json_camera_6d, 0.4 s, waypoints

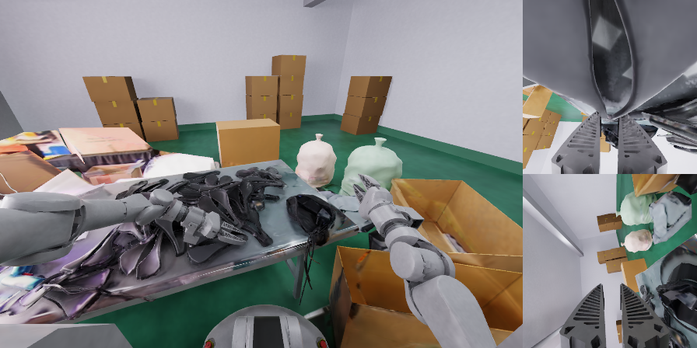R 348 28 680, 8 -46 89, -17 87 46, 36. L -84 259 776, 79 47 40, -21 -41 89, 36. Base. Camera 615, 0 -89 -46
{"right": {"position": [0.348, 0.028, 0.680], "rotation": [0.981, 0.192, 0.007, -0.173, 0.870, 0.462], "gripper": 0.036}, "left": {"position": [-0.084, 0.259, 0.776], "rotation": [-0.583, 0.780, 0.229, -0.206, -0.414, 0.886], "gripper": 0.036}, "base": [0.000, 0.000, 0.000]}

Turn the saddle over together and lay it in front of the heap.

{"right": {"position": [0.348, 0.028, 0.680], "rotation": [0.981, 0.192, 0.008, -0.174, 0.870, 0.462], "gripper": 0.037}, "left": {"position": [-0.084, 0.260, 0.777], "rotation": [-0.580, 0.783, 0.225, -0.211, -0.411, 0.887], "gripper": 0.048}, "base": [0.000, 0.000, 0.000]}
